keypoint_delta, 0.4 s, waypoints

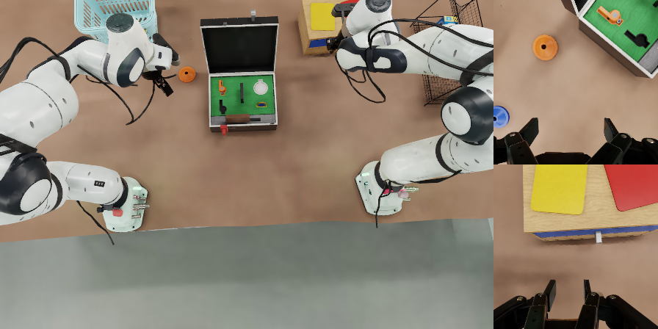R 347 1041 668, -2 98 20, 100 1 7, 41. L -325 1001 498, 1 100 0, 66 0 -75, 89. Camera 1217, -1 98 20, 100 1 0

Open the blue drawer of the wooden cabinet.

R542508549505498508495496513 L500500500500501499500501499
